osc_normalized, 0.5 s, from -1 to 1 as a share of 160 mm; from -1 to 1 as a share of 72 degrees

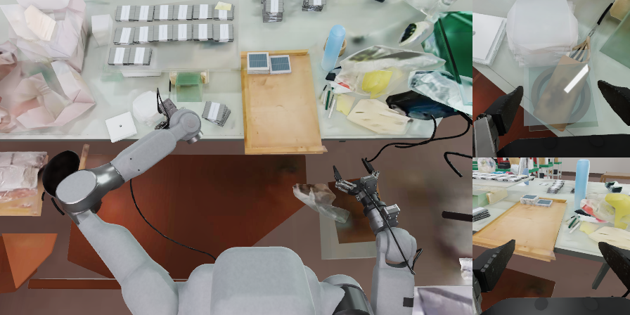R 425 -331 166, 93 25 -29, 26 -96 2, 100. L 638 312 57, 44 37 -82, 65 -76 1, 89. Camera 64 29 1182, 35 1 -94, 1 -100 -1

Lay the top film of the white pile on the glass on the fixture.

[0.000, 0.000, 0.000, 0.000, 0.000, 0.000, -1.00, -0.016, -0.012, -0.050, 0.001, 0.002, 0.008, -1.00]
